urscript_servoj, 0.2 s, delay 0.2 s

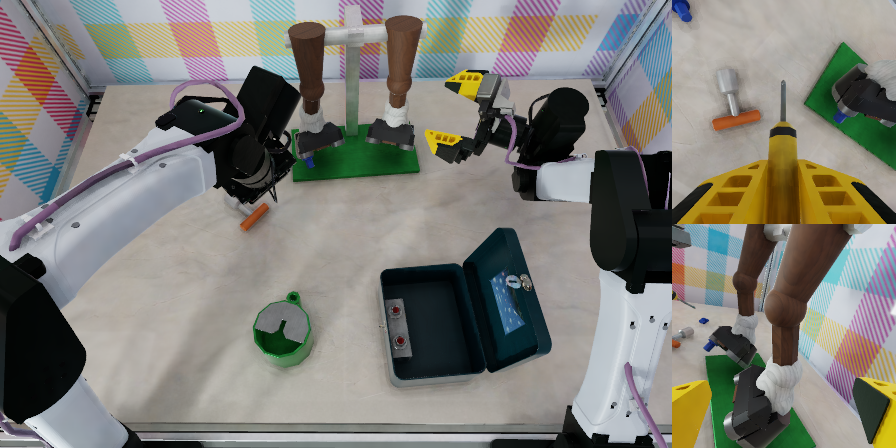R joints -1 133 78 63 -68 -8, 528 -168 155, 40 92 5, 88 -40 27, 94. L joints -29 106 90 -50 -17 -68, 404 127 145, 48 5 -87, 60 -75 28, 17. Camera 1 -3 701, 49 2 -87, 0 -100 -2
servoj([-0.0136, 2.3230, 1.3542, 1.1063, -1.1854, -0.1455]) # right
rq_move(0) # right
servoj([-0.5141, 1.8440, 1.5712, -0.8759, -0.2908, -1.1929]) # left
rq_move(208) # left

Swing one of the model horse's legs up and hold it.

servoj([-0.0131, 2.3509, 1.3771, 1.0688, -1.1758, -0.1399]) # right
servoj([-0.5998, 1.7659, 1.6372, -0.8691, -0.2121, -1.1219]) # left
rq_move(255) # left
